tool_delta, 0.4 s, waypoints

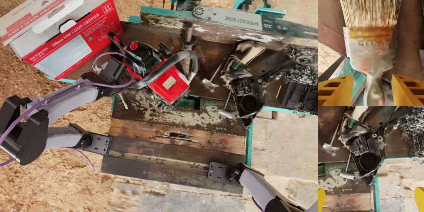R 395 503 132, 8 89 46, 98 2 -20, 93. L -187 791 251, -1 95 32, 90 -13 42, 39. Camera 808, 0 98 20, 100 0 0

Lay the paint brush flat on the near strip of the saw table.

L501503501497498501499
